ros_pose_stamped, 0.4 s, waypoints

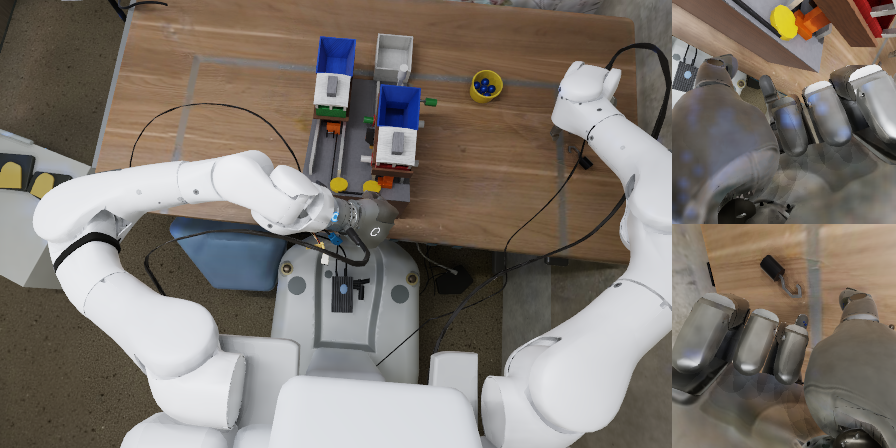R 577 -493 73, -48 -9 -88, -48 86 17, 41, tips -65 -135 237, -61 -187 238, -29 -143 139, -8 -144 134, 11 -149 126. L 292 16 217, 56 13 -82, -2 -99 -17, 28, tips -64 148 220, -63 186 222, -33 153 124, -12 156 120, 8 161 112. Camera 107 43 1037, 20 2 -98, 8 -100 0
right_pose: {position: {x: 0.5765, y: -0.4931, z: 0.0735}, orientation: {x: 0.266, y: -0.931, z: -0.022, w: 0.249}}
right_gripper: {position: 0.0410}
right_thumb: {thumb_x: -0.0648, thumb_y: -0.1352, thumb_z: 0.2372}
right_index: {index_x: -0.0611, index_y: -0.1871, index_z: 0.2380}
right_middle: {middle_x: -0.0291, middle_y: -0.1429, middle_z: 0.1391}
right_ring: {ring_x: -0.0083, ring_y: -0.1435, ring_z: 0.1342}
right_little: {little_x: 0.0113, little_y: -0.1488, little_z: 0.1260}
left_pose: {position: {x: 0.2924, y: 0.0157, z: 0.2173}, orientation: {x: -0.953, y: 0.036, z: -0.292, w: 0.077}}
left_gripper: {position: 0.0283}
left_thumb: {thumb_x: -0.0644, thumb_y: 0.1477, thumb_z: 0.2202}
left_index: {index_x: -0.0631, index_y: 0.1856, index_z: 0.2215}
left_middle: {middle_x: -0.0329, middle_y: 0.1534, middle_z: 0.1236}
left_ring: {ring_x: -0.0117, ring_y: 0.1558, ring_z: 0.1201}
left_little: {little_x: 0.0082, little_y: 0.1613, little_z: 0.1123}

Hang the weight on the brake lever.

right_pose: {position: {x: 0.5448, y: -0.5639, z: 0.0403}, orientation: {x: 0.347, y: -0.872, z: 0.169, w: 0.300}}
right_gripper: {position: 0.0441}
right_thumb: {thumb_x: -0.0649, thumb_y: -0.1351, thumb_z: 0.2372}
right_little: {little_x: 0.0113, little_y: -0.1489, little_z: 0.1260}
left_pose: {position: {x: 0.2922, y: 0.0158, z: 0.2173}, orientation: {x: -0.953, y: 0.036, z: -0.292, w: 0.077}}
left_gripper: {position: 0.0303}
left_thumb: {thumb_x: -0.0643, thumb_y: 0.1485, thumb_z: 0.2200}
left_index: {index_x: -0.0628, index_y: 0.1848, index_z: 0.2214}
left_ring: {ring_x: -0.0117, ring_y: 0.1560, ring_z: 0.1198}
